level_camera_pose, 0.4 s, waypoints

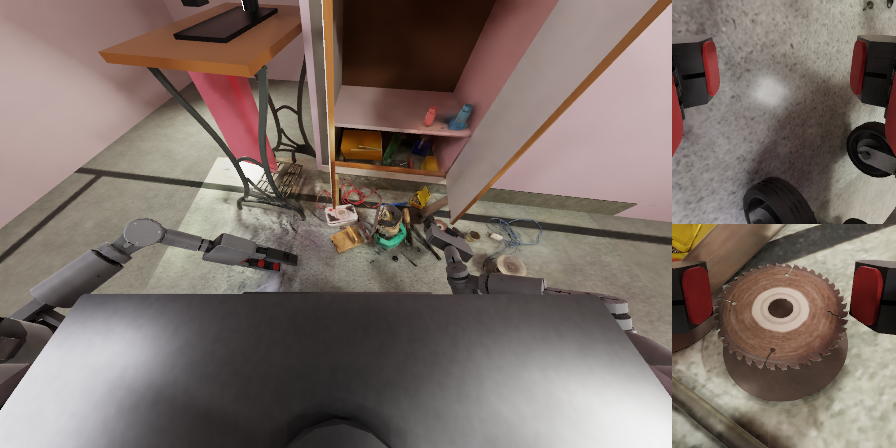R 567 858 537, 38 56 74, 85 10 -52, 88. L -222 774 288, 69 73 6, 73 -68 -6, 106. Base. Camera 931, 0 84 54, 100 0 0
R642715384538556574585510448088 L445693322569573506573432494106 B500500500

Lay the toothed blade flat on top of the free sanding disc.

R640718385522557579596501472068
